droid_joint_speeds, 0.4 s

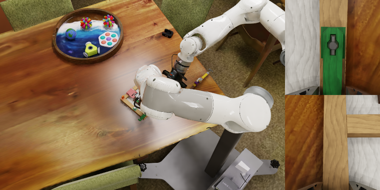R joints -7 -64 -24 -90 58 29 26, 381 92 19, -2 50 -87, 100 3 0, 20. L joints -28 -48 64 -102 -50 29 -36, 376 256 30, -1 0 -100, -100 -3 0, 22. Camera -33 693 1204, 36 -36 -86, -71 -70 0

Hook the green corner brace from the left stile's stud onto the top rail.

[0.00, 0.00, 0.00, 0.00, 0.00, 0.00, 0.00, 1.00, -0.02, -0.04, 0.04, 0.02, 0.14, -0.17, -0.07, 0.75]
